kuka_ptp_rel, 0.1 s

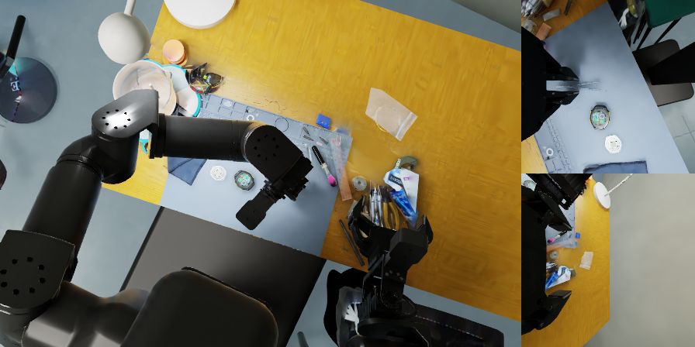R joints 27 -11 -10 -161 -30 78 -8, 364 -217 250, 82 14 -56, 15 -99 -3, 107. L joints -48 15 -86 -78 -50 -38 -71, 325 -21 16, 0 0 -100, 28 96 0, 20. Camera 265 10 1281, 4 2 -100, 44 -90 0

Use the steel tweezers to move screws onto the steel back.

L: PTP_REL {A1 -0.09, A2 0.24, A3 0.29, A4 -0.83, A5 0.48, A6 0.09, A7 -0.67}
L: GRIP(25.0)
